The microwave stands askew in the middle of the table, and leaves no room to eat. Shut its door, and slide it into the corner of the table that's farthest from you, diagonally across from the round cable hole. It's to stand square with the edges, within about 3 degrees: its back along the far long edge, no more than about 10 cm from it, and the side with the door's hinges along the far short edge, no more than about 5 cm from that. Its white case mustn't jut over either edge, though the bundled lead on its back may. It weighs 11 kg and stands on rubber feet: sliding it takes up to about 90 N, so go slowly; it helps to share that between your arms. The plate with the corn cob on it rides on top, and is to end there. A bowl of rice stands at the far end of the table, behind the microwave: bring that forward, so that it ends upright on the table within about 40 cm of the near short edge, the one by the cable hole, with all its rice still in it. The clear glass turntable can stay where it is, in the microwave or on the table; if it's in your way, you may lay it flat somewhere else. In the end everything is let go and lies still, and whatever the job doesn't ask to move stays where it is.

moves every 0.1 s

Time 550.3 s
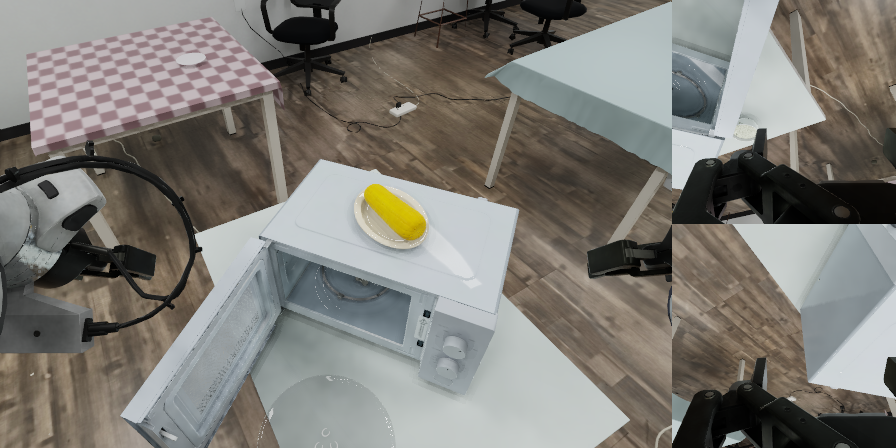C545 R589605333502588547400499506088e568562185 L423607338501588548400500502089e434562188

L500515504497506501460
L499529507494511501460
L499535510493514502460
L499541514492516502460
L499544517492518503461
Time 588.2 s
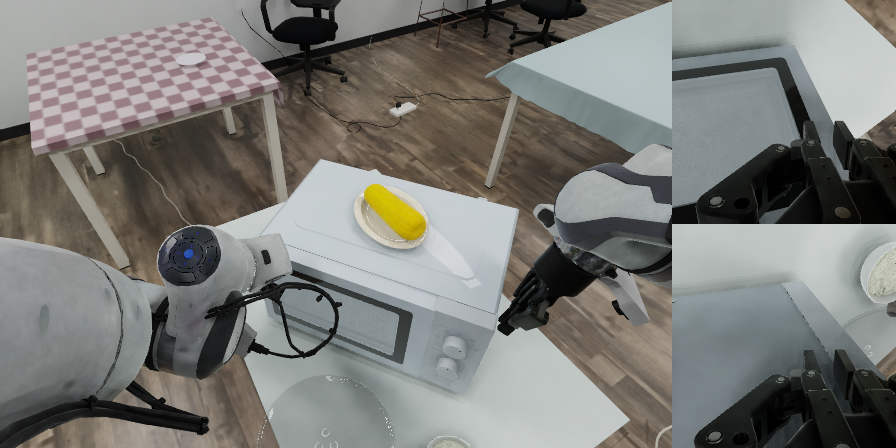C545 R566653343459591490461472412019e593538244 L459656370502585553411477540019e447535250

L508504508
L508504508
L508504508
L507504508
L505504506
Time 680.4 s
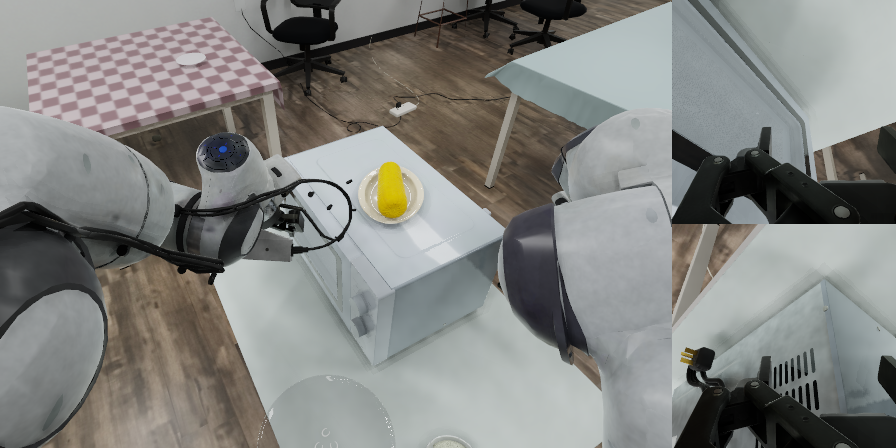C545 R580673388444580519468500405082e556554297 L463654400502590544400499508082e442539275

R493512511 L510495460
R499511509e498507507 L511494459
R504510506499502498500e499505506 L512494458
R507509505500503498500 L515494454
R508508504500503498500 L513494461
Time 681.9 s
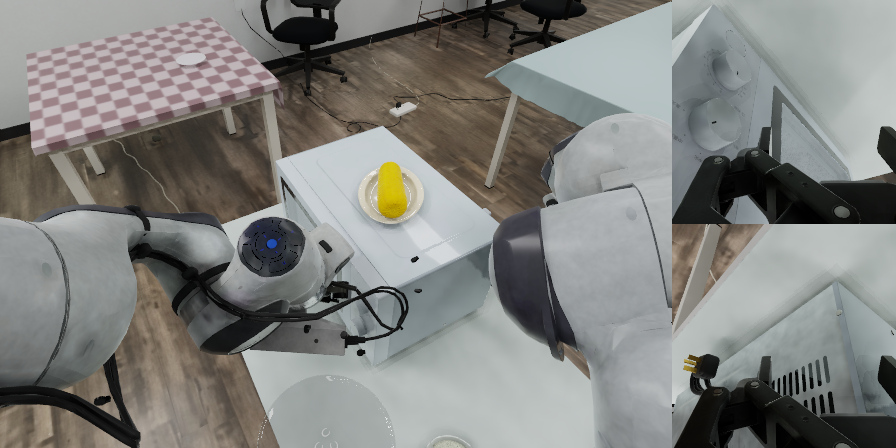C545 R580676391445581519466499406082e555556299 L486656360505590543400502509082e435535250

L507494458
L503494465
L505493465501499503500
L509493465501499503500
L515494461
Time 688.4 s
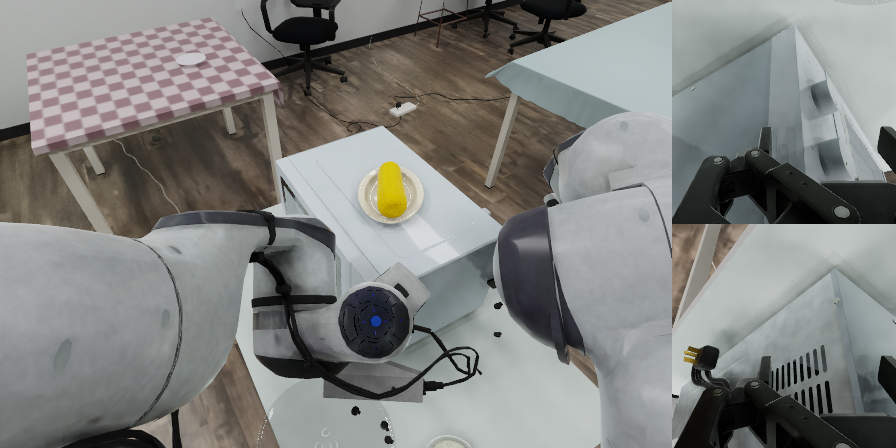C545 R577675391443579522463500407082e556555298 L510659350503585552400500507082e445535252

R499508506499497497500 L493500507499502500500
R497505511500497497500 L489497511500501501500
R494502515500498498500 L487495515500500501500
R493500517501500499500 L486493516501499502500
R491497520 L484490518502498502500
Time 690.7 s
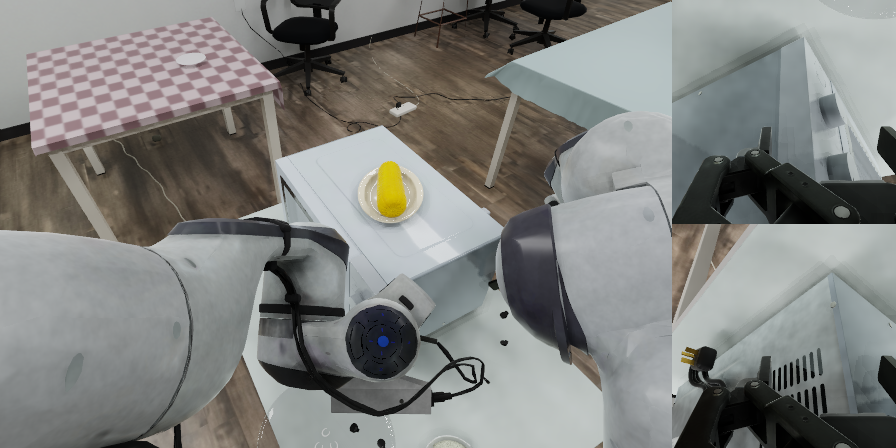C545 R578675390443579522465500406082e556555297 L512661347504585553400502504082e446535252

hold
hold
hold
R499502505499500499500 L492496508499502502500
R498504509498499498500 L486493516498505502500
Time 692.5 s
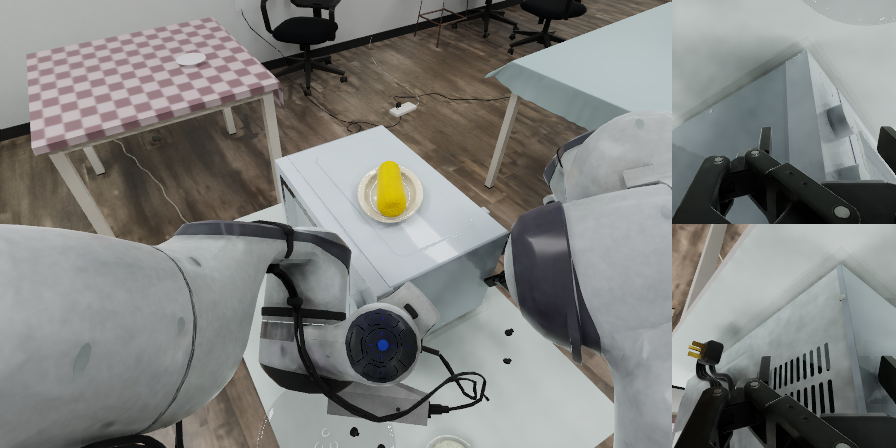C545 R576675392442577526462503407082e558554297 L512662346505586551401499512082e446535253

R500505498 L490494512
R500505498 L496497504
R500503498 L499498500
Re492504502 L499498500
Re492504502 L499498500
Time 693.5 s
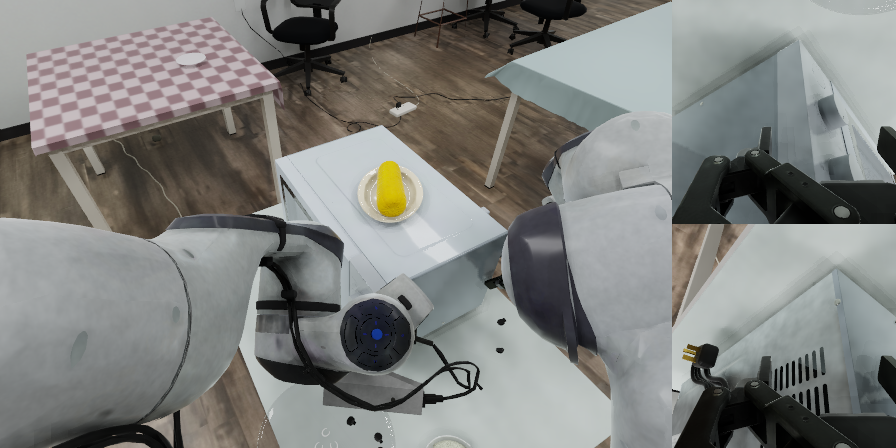C545 R576676391443578524463502407082e557554297 L511662348505586552401499511082e446535254

R499502503 L499498500
R500501502 L499497500
R501499502 L499497500
R501498502 L499498500
R500498503499499499500 L494492507500499499500
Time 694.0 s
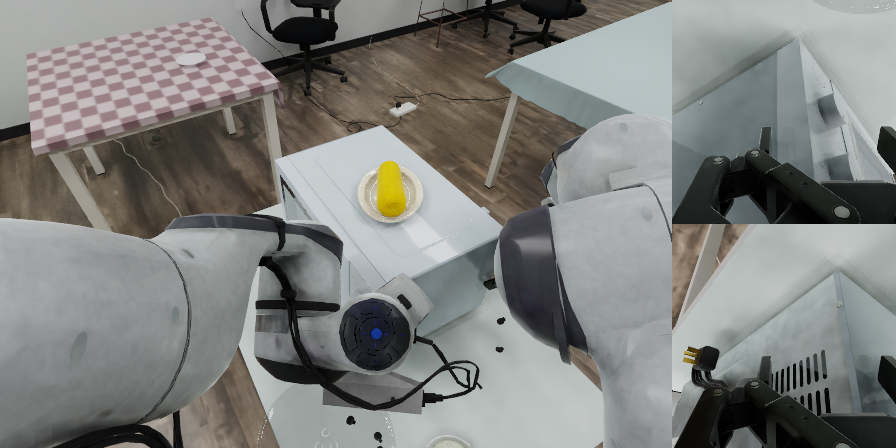C545 R576677391443578525463502407082e556555298 L511661348505585552401499511082e446535253

R498499504497497497500 L488487513500498499500
R498499504497497497500 L487488515
R499501502497498497500 L488492514
R497498506498499498500 L489494512500498500500
R495494511 L490495512500497500500
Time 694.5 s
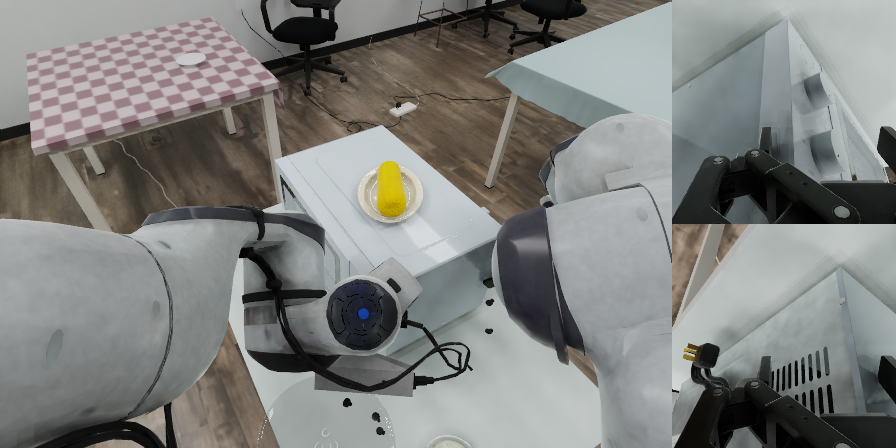C545 R576676392443578524464502407082e556555298 L507658352504585553400499509082e445535252

R493491515499501499500 L489494513500497500500
R491488519500501500500 L486491517501496500500
R490485522501502500500 L482488521502495501500
R488482526501503501500 L479486525503494501500
R463432572510510510500 L427449564510480505500
R438382618518518520500 L375412604518467508500
R438380619519518520500e510490490 L373410606518467508500
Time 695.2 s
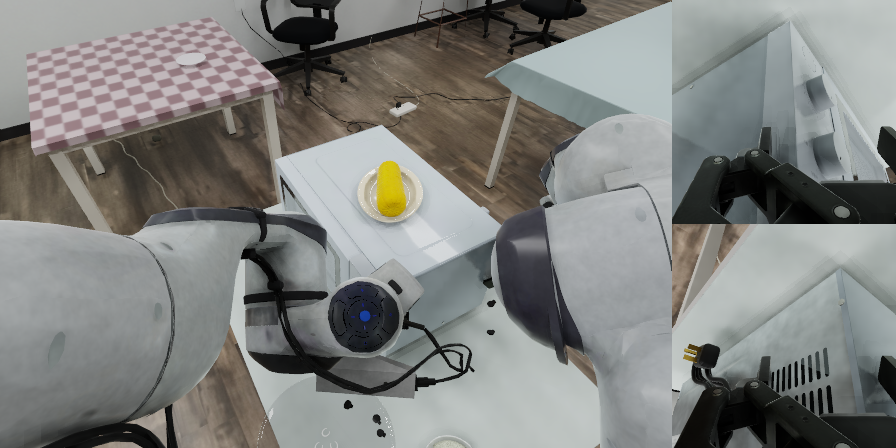C545 R576676392443578525463503407082e555556298 L508658352504585553400499509082e445535252

R500500500500500500500 L500500500500500500500
R500500500500500500500 L500500500500500500500
R501505497 L508504495
R501505498 L508504495
R501504498 L506504496
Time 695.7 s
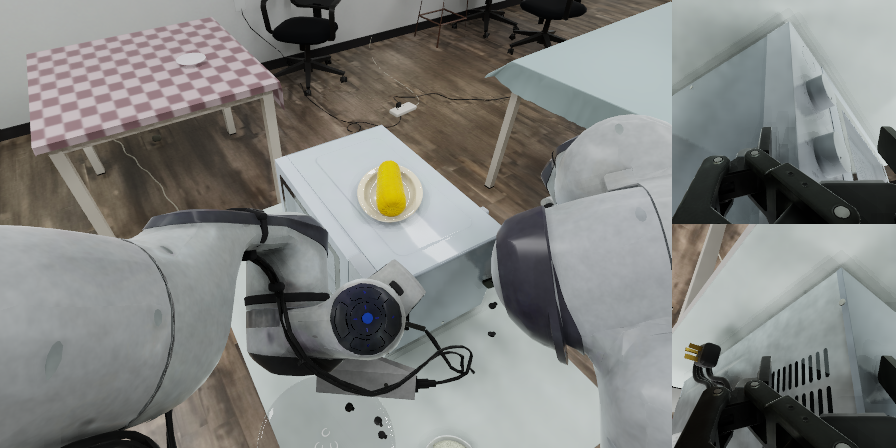C545 R576676392442577526463503407082e556556298 L508658351504585553400499509082e445535251

R501503498e499501501 L503503498
R502503499e499501501 L501503499
R501503499 L501503500
R501503498 L501503500
R500502498 L501503500
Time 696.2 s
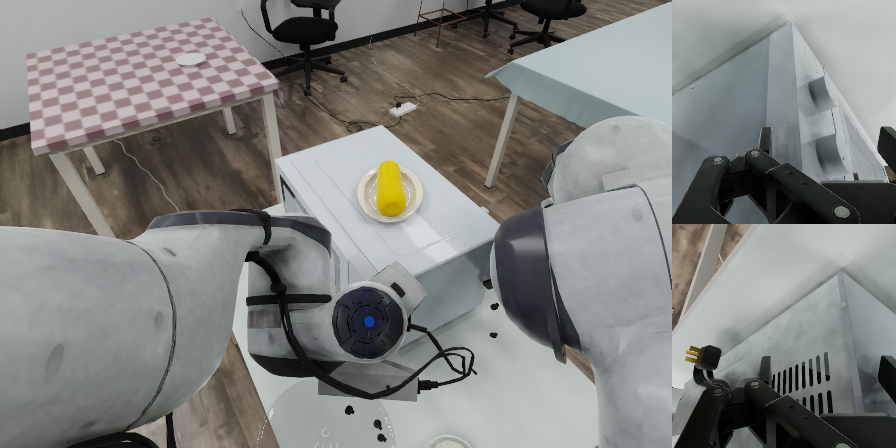C545 R576677392442577526463503407082e555556299 L508658351504584554400499509082e445535251

L501503500
L501503500
L501503500
L501502500
hold
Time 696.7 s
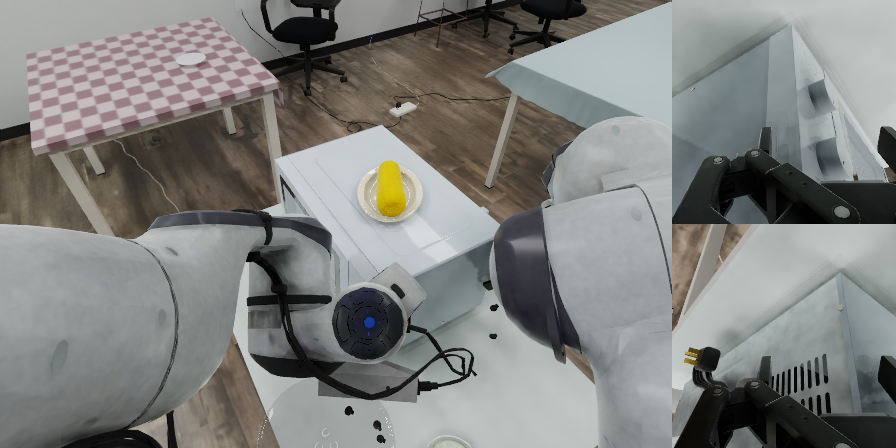C545 R576677392442577526462503407082e555556299 L508659351504585553400499509082e445535252

hold
R498494507498499499500 L495499509500499500500
R496489514497498497500 L488498517499498500500
R494486518498499498500 L485495520500497500500
R493485520 L484494520
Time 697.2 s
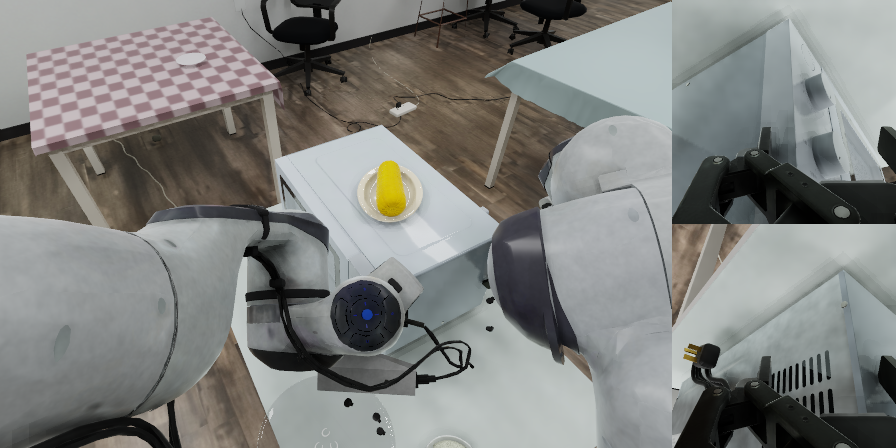C545 R576677392443578525464504407082e555556299 L507658353503585553400499507083e445535253

R491482523499502501500 L482492521501497501500
R490479526499503502500 L479489525501496502500
R460427571508510513500 L427451564509483505500
R430375615516517524500 L375414603517469509500
R430373616516517524500e512488489 L373411605517469509500
R500500500500500500500 L500500500500500500500
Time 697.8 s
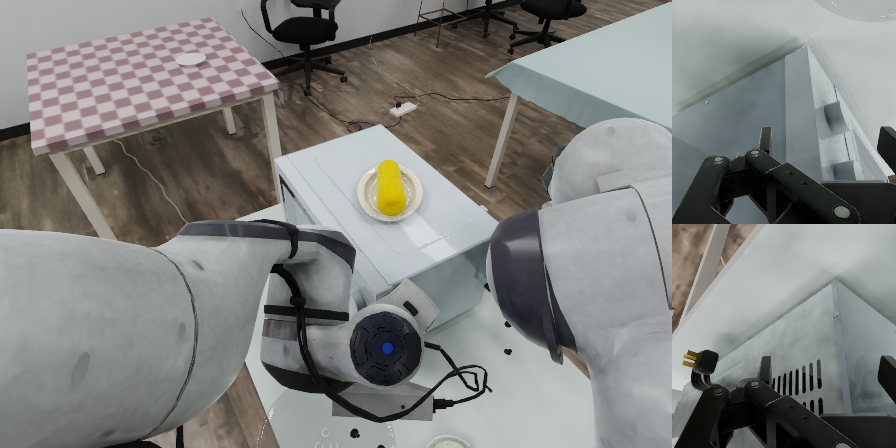C545 R578680389443578526463504407082e555556299 L515663342504585552400500508082e447535252

R500500500 L500500500500500500500
R492489518 L483488528
R494492513 L488494516
R497497507 L496499503
R498499504
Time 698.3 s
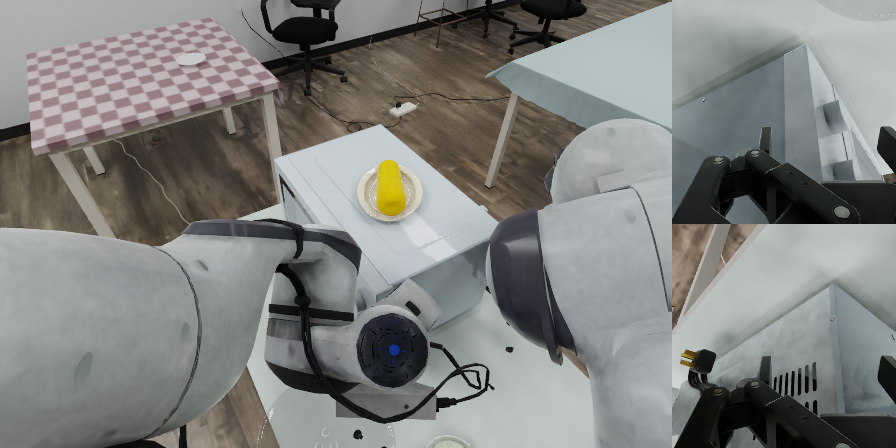C545 R577678390443578527464506407082e555556298 L513662346503584554400500505082e447535253

R498499504
R498499504
R499499504 L497501499
R500499503 L497501499
R501500502 L497501498
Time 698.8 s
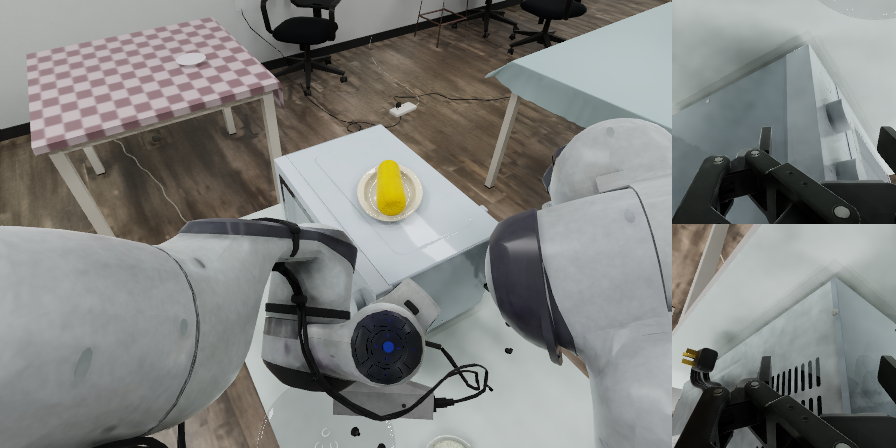C545 R577678391443577527463505407082e554556299 L513662346504585553400501507082e447535253

R502501500 L498501498
R502502500
R502501499
R502501499
hold
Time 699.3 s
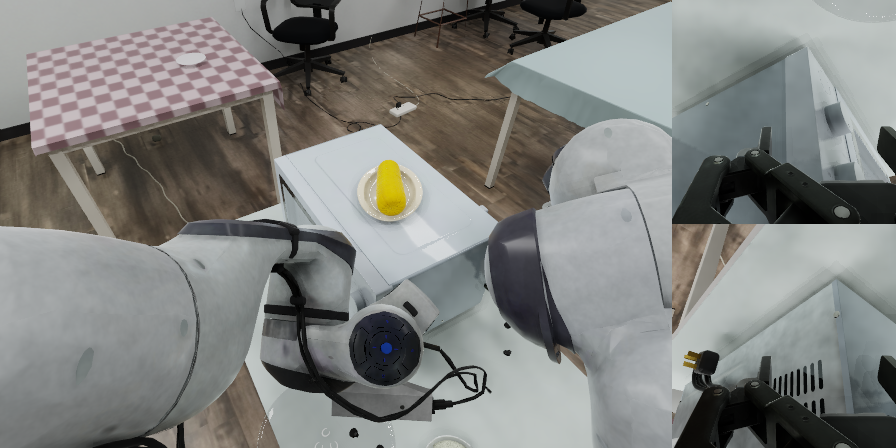C545 R577678391443577527462504407082e555557299 L513662346504585553400500507082e447535253

R501497503498498497500 L491493511499500500500
R500494507495496495500 L481487521498501501500
R500494507495496495500 L480488524
R499496506496497497500 L482489523
R498497506 L487489519502499500500
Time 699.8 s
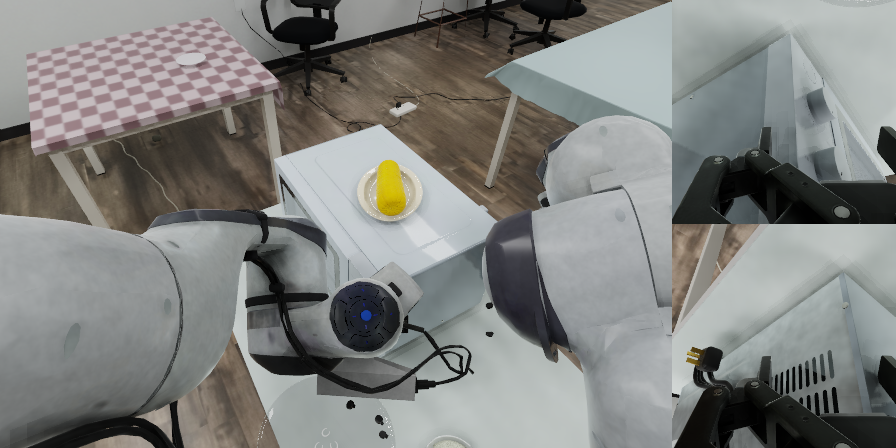C545 R577676394444580523465502406082e554557300 L507661351504586551400500508082e446535253

R496495507500500500500 L490488517503498500500
R494491511 L491487516503497500500
R491488515502502501500 L489485517504497501500
R489485519503502502500 L485483521504496501500
R487482522503503502500 L482480525505495502500
R456430565511510513500 L429443564512481506500
R425379609519516525500 L376407602520468510500
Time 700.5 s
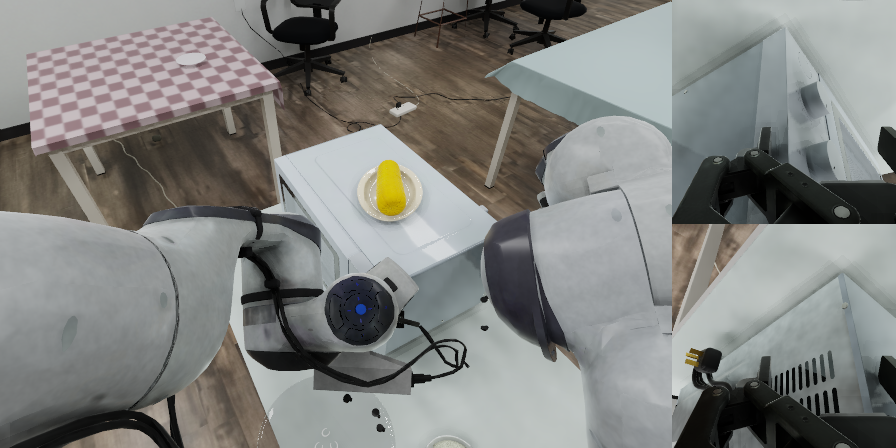C545 R577676394443579523465501407082e554558300 L506660353503586551400500506083e446535254

R425377609520516525500e512484485 L373404604520467510500
R500500500500500500500 L500500500500500500500
R500500500500500500500 L500500500500500500500
L491493514
R505510488 L496495508
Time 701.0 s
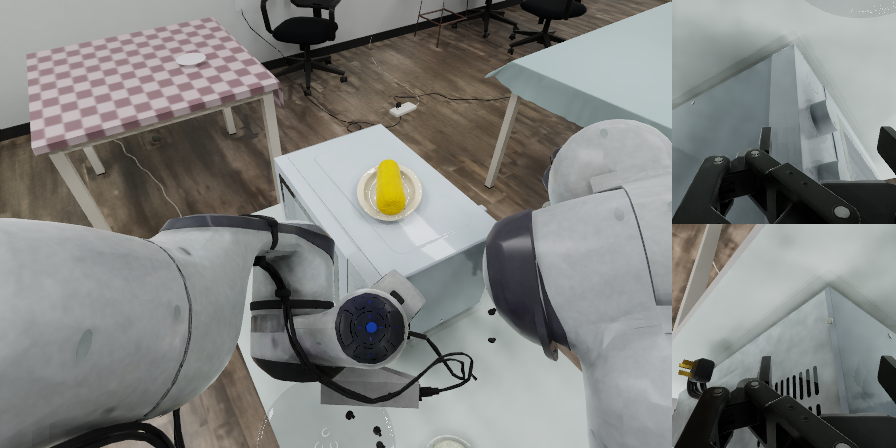C545 R578679390443579523463500407082e555558300 L508663349503586551400500506082e446535253

R505509488 L501496503
R503505491 L501496503
R500501494 L501496503
R499498496 L501496503
R499497498 L501496502
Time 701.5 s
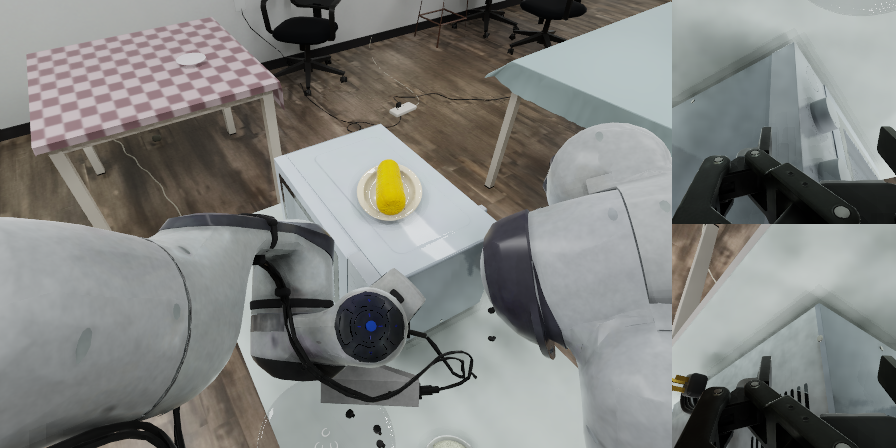C545 R579682388443580521464499407082e554558301 L508662349503586551400500506082e446535253

R499497499 L501497502
R499497499
R499497500
R499496500
R499496500
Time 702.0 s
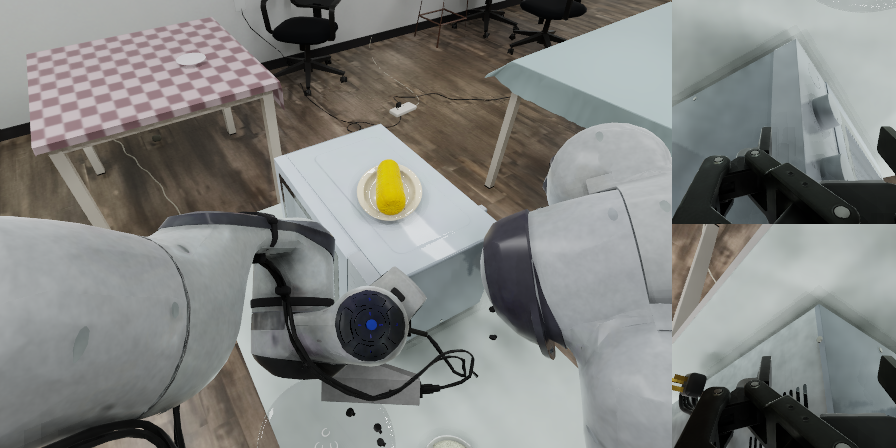C545 R579682388443580521465499407082e554558301 L509662350503586551400500506082e446535253

R494486510501500499500 L496494506500501501500
R489476520500499498500 L494489513501502501500
R488478521 L494490514
R489483521 L495493511
R491489519499502500500 L495495509
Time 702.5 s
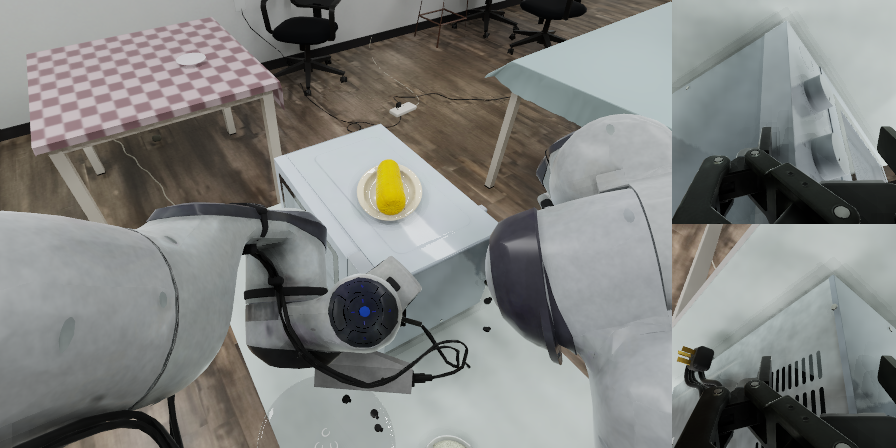C545 R576676392444580522467502406082e555556299 L507659354503585553400498509082e445535253

R493493518499503501500 L493495509500498499500
R493492518500504501500 L490493512500496499500
R491491520500504502500 L487491515501495499500
R490489521500505503500 L483488519501494500500
R488486524501505503500 L480485523502493500500
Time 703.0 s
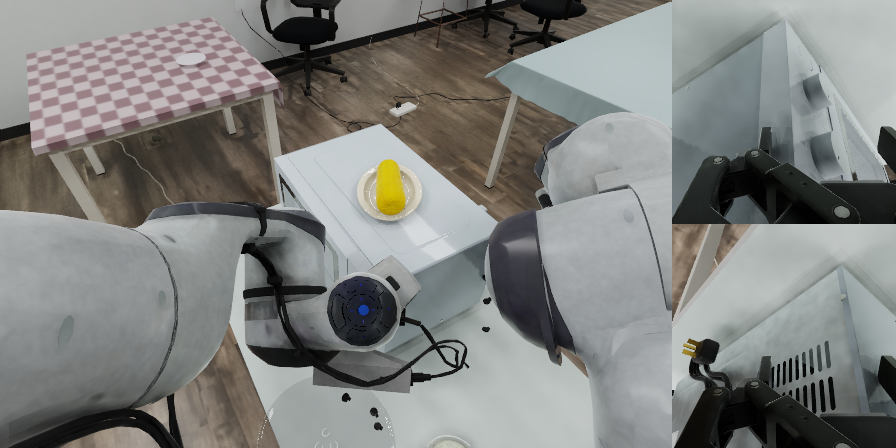C545 R575674394444580522467503406082e554556299 L507659354503585553400498510082e445535253

R457435568509512514500 L428448561510480503500
R426383612517519526500 L375410600518466507500
R426382612518519526500e511489490 L373408602518466507500
R500500500500500500500 L500500500500500500500
R500500500 L500500500500500500500
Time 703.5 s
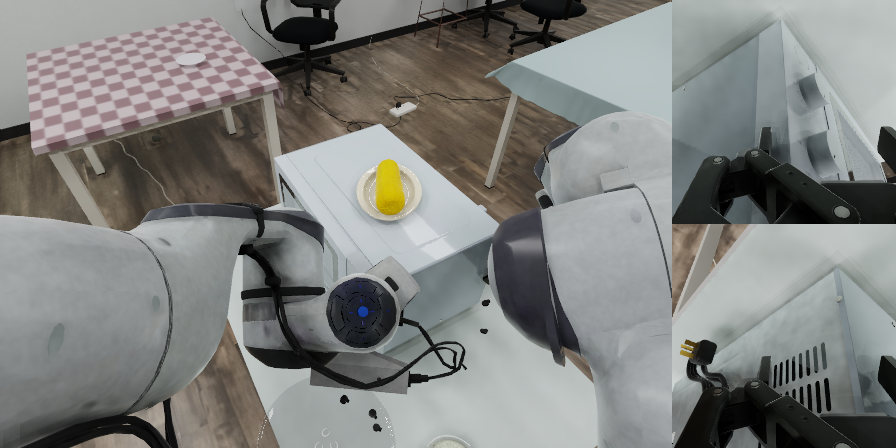C545 R576675392444580522467502406082e555556298 L506658354502584553401496510082e445535252

R500505499 L510506493
R498502504 L508506494
R498502504 L506506496
R498502504 L503505498
R498502504 L502505499
